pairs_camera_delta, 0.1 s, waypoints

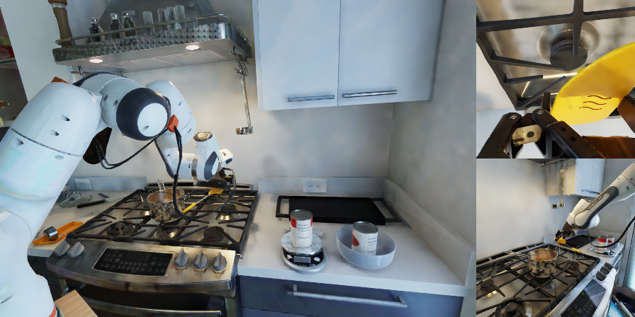R -78 137 1100, 15 64 76, -96 -10 27, 72. Camera 566, -7 -96 -25

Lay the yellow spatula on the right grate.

position x=+1 y=-5 z=+4 rotation rx=+1.6 ry=-0.3 rz=-0.9 grip=-39
